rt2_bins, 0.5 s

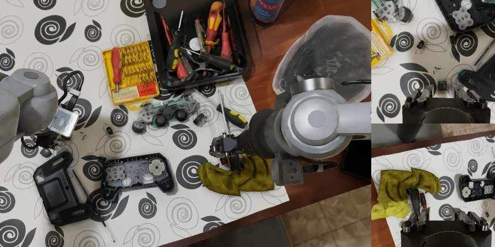R 325 -95 107, 12 32 -94, 20 92 34, 42. L 479 200 12, 0 0 -100, -77 64 0, 36. Camera 231 11 999, 19 -6 -98, -33 -95 0

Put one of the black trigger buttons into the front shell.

0 128 128 128 128 128 128 133 128 128 128 127 128 128 210
